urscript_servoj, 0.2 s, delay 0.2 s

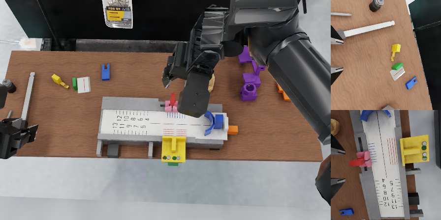R joints -68 -14 70 -47 37 -54 62, 542 -33 231, 7 27 -96, 9 96 28, 37. L joints -57 75 -91 -110 87 22 21, 444 315 159, 58 -18 -80, -30 -95 -1, 36. Camera 144 -27 936, 42 2 -91, 5 -100 0
servoj([-1.1864, -0.2495, 1.2180, -0.8144, 0.6393, -0.9427, 1.0742]) # right
rq_move(166) # right
servoj([-1.0010, 1.3169, -1.5948, -1.9145, 1.5177, 0.3770, 0.3714]) # left
rq_move(168) # left

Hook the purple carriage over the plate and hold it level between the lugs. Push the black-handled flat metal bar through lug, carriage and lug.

servoj([-0.9193, -0.3523, 1.0224, -1.2986, 0.4412, 0.1157, 1.4319]) # right
rq_move(165) # right
servoj([-0.9284, 1.3293, -1.5922, -1.9374, 1.6935, 0.1963, 0.6175]) # left
rq_move(174) # left
